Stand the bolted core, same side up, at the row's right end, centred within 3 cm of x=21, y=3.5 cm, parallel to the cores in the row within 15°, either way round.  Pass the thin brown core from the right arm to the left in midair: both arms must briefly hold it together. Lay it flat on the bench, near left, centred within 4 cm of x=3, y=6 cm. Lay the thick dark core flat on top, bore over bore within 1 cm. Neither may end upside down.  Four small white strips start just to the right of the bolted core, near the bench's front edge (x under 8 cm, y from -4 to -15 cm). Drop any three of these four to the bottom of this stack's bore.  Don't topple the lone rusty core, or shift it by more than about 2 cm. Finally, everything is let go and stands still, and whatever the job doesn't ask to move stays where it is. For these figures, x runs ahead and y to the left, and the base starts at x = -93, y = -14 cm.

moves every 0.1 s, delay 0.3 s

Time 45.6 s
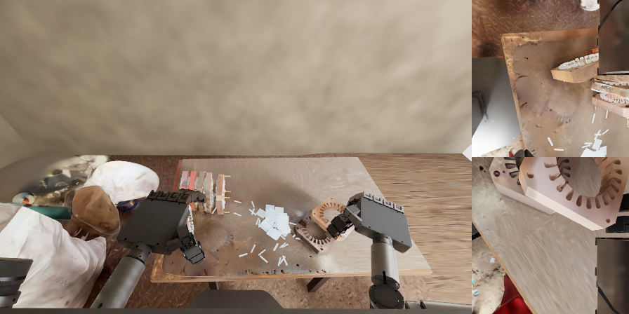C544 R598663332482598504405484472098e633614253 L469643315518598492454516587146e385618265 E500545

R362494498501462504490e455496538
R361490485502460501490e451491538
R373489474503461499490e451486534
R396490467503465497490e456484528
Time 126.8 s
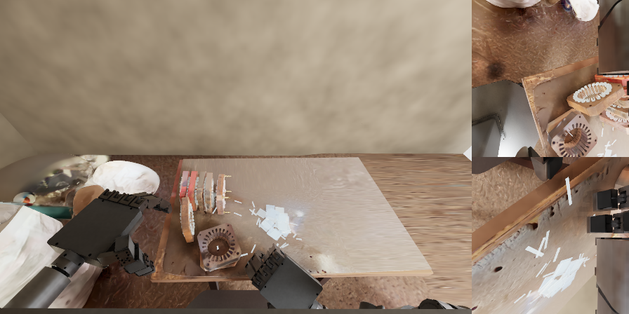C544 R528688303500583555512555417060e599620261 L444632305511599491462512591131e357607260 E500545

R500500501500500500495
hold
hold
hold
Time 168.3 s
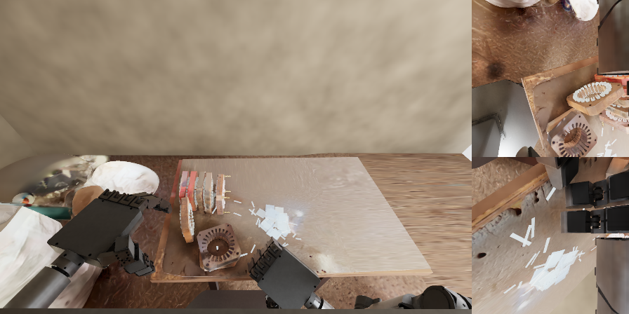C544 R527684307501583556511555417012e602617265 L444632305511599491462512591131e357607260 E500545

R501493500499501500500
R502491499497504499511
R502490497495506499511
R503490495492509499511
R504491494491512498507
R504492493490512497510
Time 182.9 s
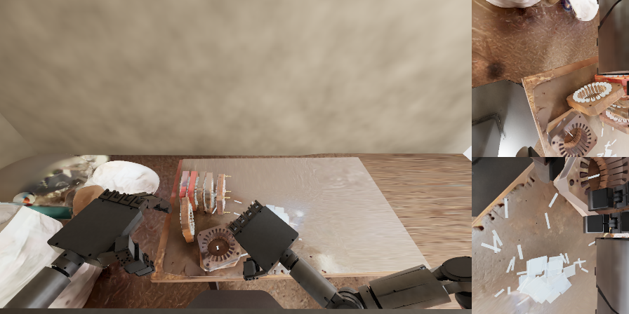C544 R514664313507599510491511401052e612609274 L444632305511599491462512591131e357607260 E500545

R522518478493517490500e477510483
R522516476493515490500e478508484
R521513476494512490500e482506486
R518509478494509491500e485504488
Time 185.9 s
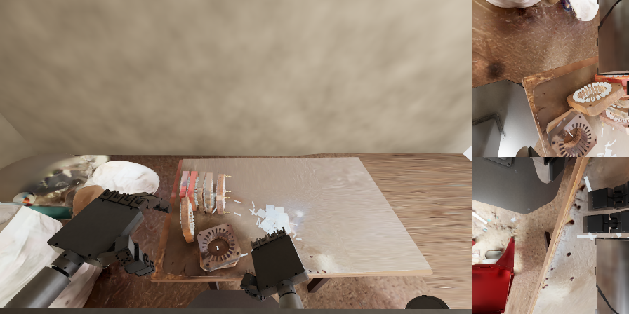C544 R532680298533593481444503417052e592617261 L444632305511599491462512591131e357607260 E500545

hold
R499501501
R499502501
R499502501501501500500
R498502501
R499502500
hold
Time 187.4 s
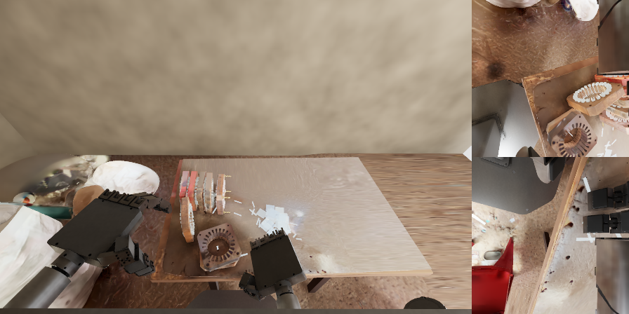C544 R531682299532593482443504418052e590617260 L444632305511599491462512591131e357607260 E500545

R500501500
R500502501
R500502501
hold
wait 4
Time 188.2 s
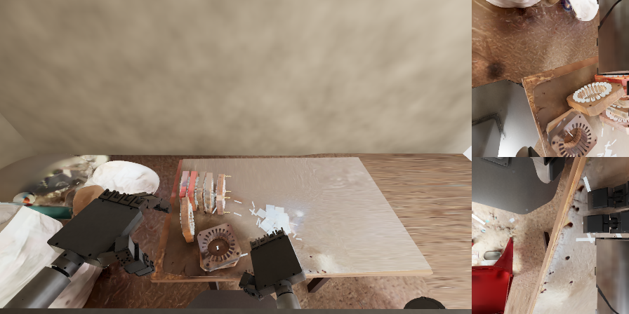C544 R531683300532593482443504418051e591617261 L444632305511599491462512591131e357607260 E500545

hold
R502500502500493500500
R504500503500485500500
R507501505500482500500
R508501506500482500500
R508500507500483499500
R507500508500482499500
R507501508500482500500
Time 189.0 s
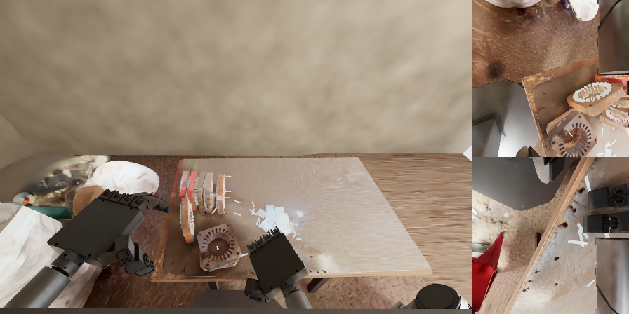C544 R532683300535593489463503407051e601615266 L444632305511599491462512591131e357607260 E500545

R508500508501483500500
R507500509501484499500
R506500508500485499500
R505500507500489499500
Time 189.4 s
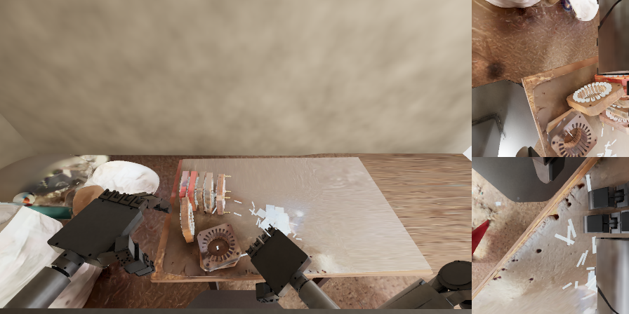C544 R534683302536593498489503401051e613609274 L444632305511599491462512591131e357607260 E500545

R505500507501491499500
R503500506501490500500
R503500506500489500500
R503500505500493499500
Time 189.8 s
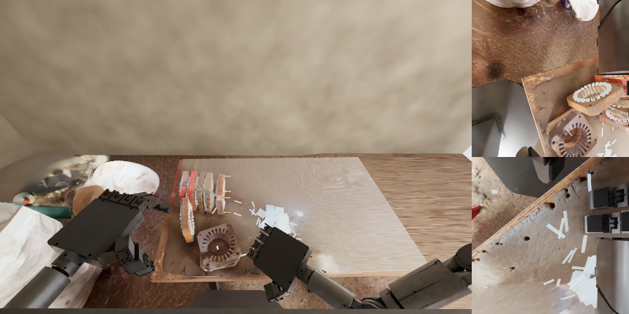C544 R535683304537593506509503400051e621602280 L444632305511599491462512591131e357607260 E500545

R503500506501494499500e510498498
R502501504500493500500e511498496
R503502505500493500500
R502501504501494500500
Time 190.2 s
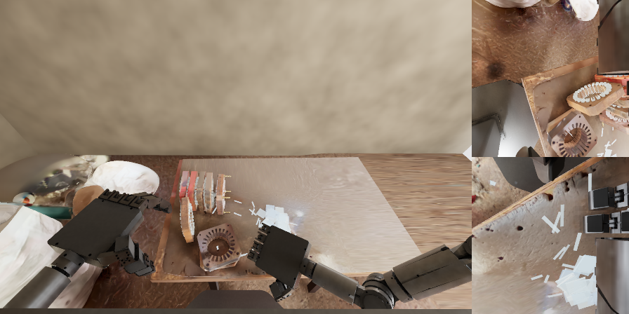C544 R536683306536593511522503403051e624597283 L444632305511599491462512591131e357607260 E500545

R502500504501494500500
R501500503500496500500
R501500503500497499500e507503494
R501500502e508505493
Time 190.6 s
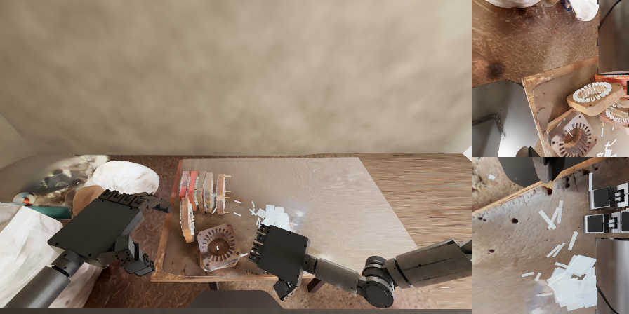C544 R537683307534593514532503405051e627595283 L444632305511599491462512591131e357607260 E500545

R502500503500498500500
R500500503500497500500
R501501504500497500500
R501501503501497500500e504502497
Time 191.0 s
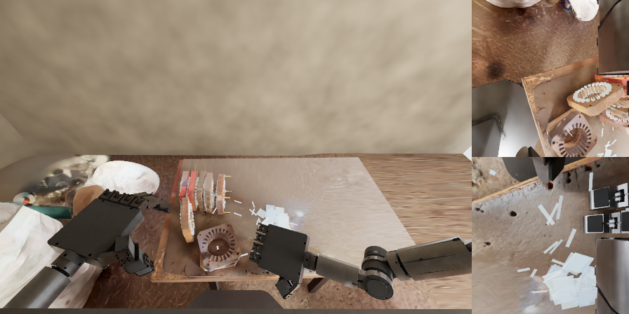C544 R537683308534593516536503407051e628595283 L444632305511599491462512591131e357607260 E500545

R501500503501497500500e505503495
R500500502500498500500
R501500503500498500500
R501500502
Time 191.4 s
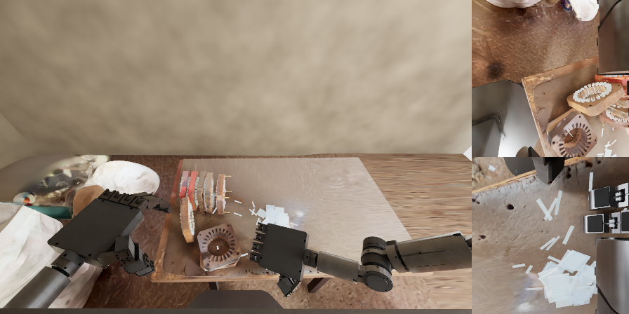C544 R537683309533593518540503409052e629593283 L444632305511599491462512591131e357607260 E500545

hold
hold
hold
hold
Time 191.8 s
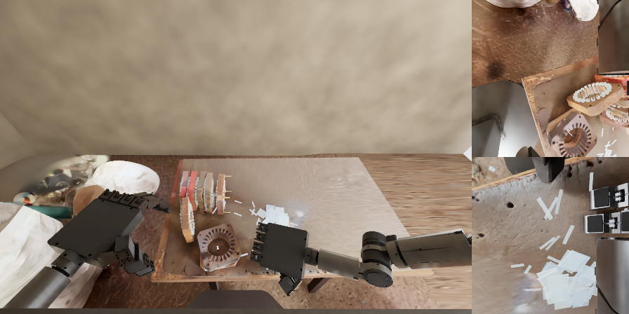C544 R538683310532593518542503409052e629593284 L444632305511599491462512591131e357607260 E500545

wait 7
R500495500
R500491500
R500484499
R500478500e515499492
R499483500e513503490
R500491501
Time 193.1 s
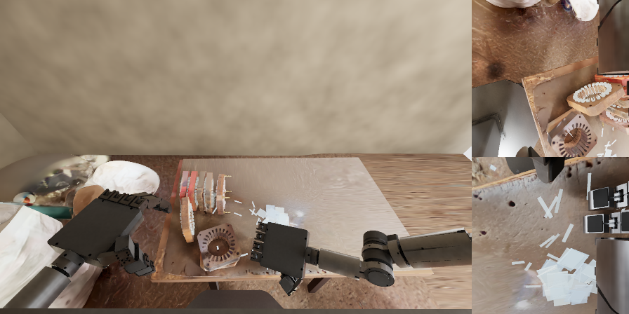C544 R538681310533593518543503410052e630592283 L444632305511599491462512591131e357607260 E500545

R500497500
hold
hold
hold
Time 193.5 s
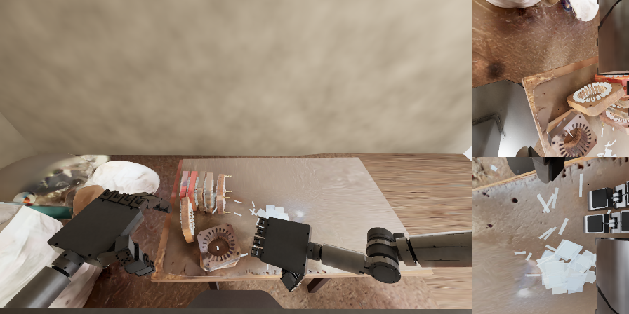C544 R538675310533593518542503409052e634592281 L444632305511599491462512591131e357607260 E500545

R497499499500500501500e499501500
R488495496499501504500e496502501
R478490494498503508500e492504502
R470485492497505510500e487506503
R466483492497507512500e483508503
R465482493496509513500e480509503
R469485495496512511500e477510503
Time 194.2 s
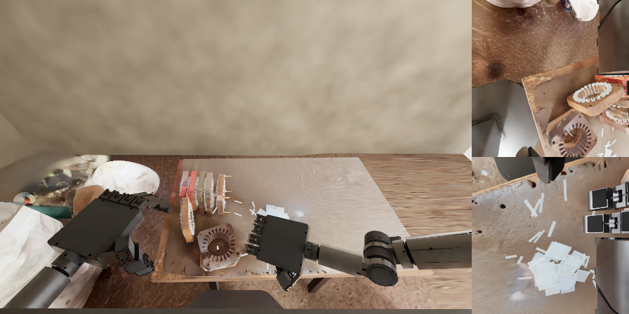C544 R531671310526595516539505408052e632593282 L444632305511599491462512591131e357607260 E500545

R475490497495514509500e474511502
R483497499495516506500e473510501
R493503501496518502500e472510500
R502511498495519499500e472510498
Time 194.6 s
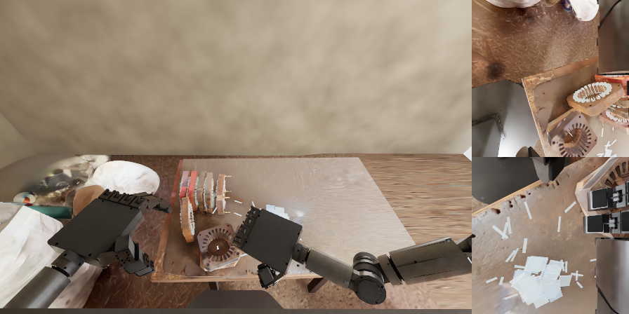C544 R518664308510599509522506403052e623597283 L444632305511599491462512591131e357607260 E500545

R510516497495519495500e472509497
R518520495497518491500e473508496
R523520491498516489500e474507495
R526519488498513487500e477506495
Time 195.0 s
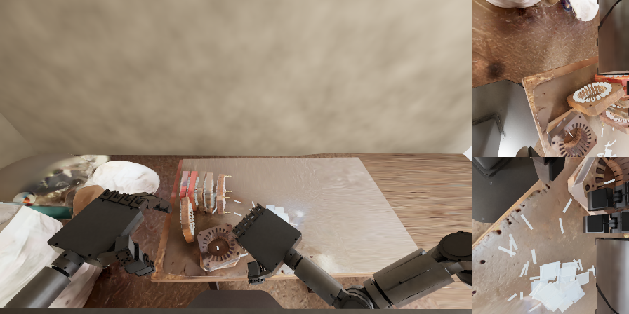C544 R517666310510599500494501400052e612601284 L444632305511599491462512591131e357607260 E500545

R526515488498511487500e481504495
R523511489499509489500e484503496
R518508491500506492500e488502497
R510504494500503495500e494501498
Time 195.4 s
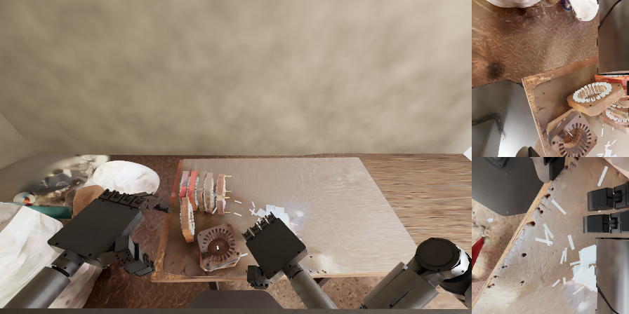C544 R528674307526596493471501404052e601603282 L444632305511599491462512591131e357607260 E500545

R504501497e498501499
hold
hold
hold
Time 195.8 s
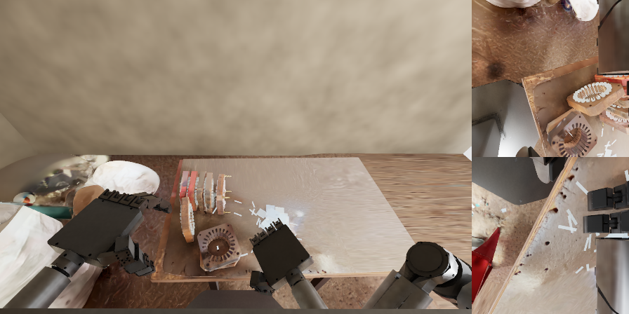C544 R534677303536593490464504407052e597604281 L444632305511599491462512591131e357607260 E500545

hold
R499502500
R499503500
R499503499
R500503499500501500500
R500503499
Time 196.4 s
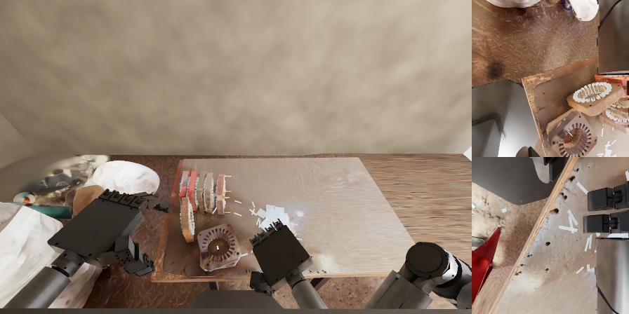C544 R534677303536593490464504407052e597604281 L444632305511599491462512591131e357607260 E500545

R499503499
R499502499
R500502500
R500502501
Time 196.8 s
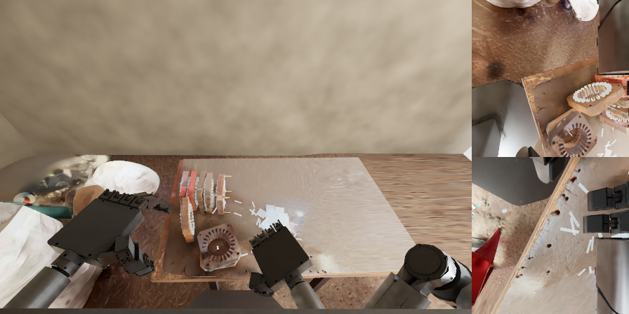C544 R534678303536593489463504407052e596605280 L444632305511599491462512591131e357607260 E500545

R500503501
R500503501
R500502501
R499502501
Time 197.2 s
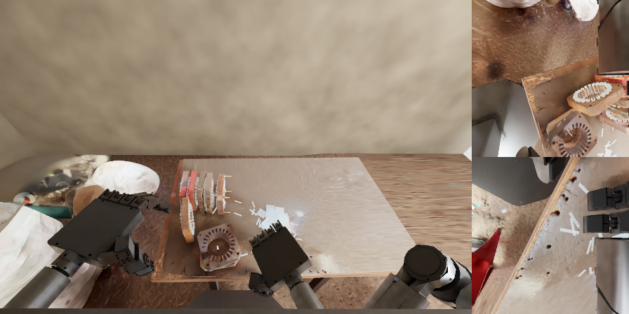C544 R534679303536593489463504407052e596605280 L444632305511599491462512591131e357607260 E500545

R499502501
R500502501
R500502500
hold
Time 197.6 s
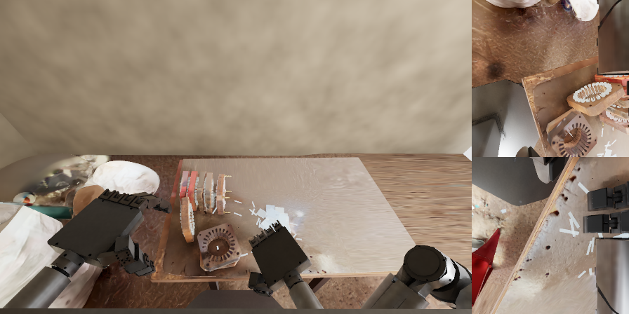C544 R534680303536593489463504407052e596605280 L444632305511599491462512591131e357607260 E500545

hold
hold
hold
R500501501499501500500
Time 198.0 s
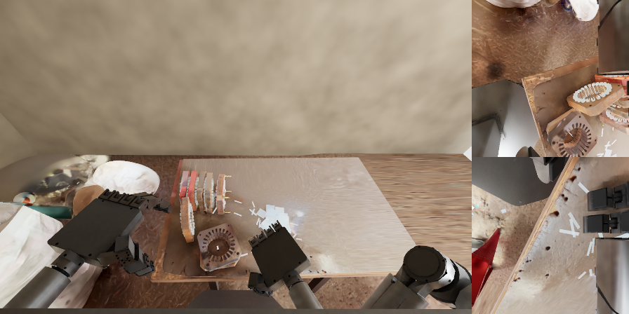C544 R534681304536593489463504407052e595606279 L444632305511599491462512591131e357607260 E500545

R499502501
R499502501
R499503501500501500500
R500503501
R499502500
R499502501
